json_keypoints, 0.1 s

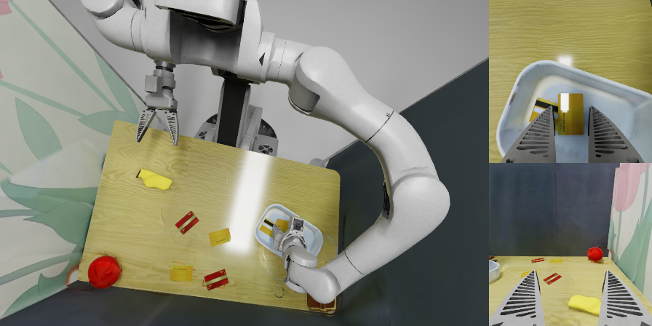R 168 -198 216, 97 12 -21, 12 -99 0, 119. L 363 320 47, -21 0 -98, 0 100 0, 64. Base. Camera 323 151 993, -19 -5 -98, -23 97 0
{"right": {"points": [52.0, -212.2, 241.3, 159.6, -128.7, 215.7, 176.9, -266.5, 215.7]}, "left": {"points": [387.4, 320.4, 164.4, 362.5, 361.6, 46.8, 362.9, 278.1, 47.1]}, "base": [0.0, 0.0, 0.000]}

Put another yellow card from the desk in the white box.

{"right": {"points": [52.1, -212.5, 241.0, 159.8, -129.1, 215.4, 177.0, -266.7, 215.4]}, "left": {"points": [386.1, 320.8, 183.9, 360.9, 364.4, 66.4, 361.2, 276.4, 66.6]}, "base": [-0.1, 0.1, 0.000]}
